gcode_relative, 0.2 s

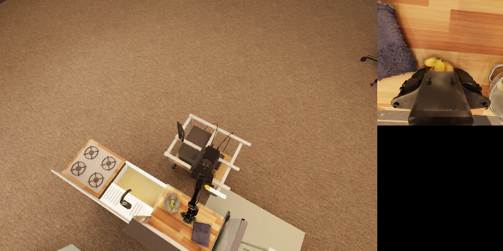R 289 51 17, 1 0 -100, 8 -100 0, 46. Camera 329 73 1335, -38 -22 -90, -49 87 0

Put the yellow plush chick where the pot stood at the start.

G91 G1 X-0.1 Y0.4 Z0.0 A0.0 B0.1 C-0.2 S43.8
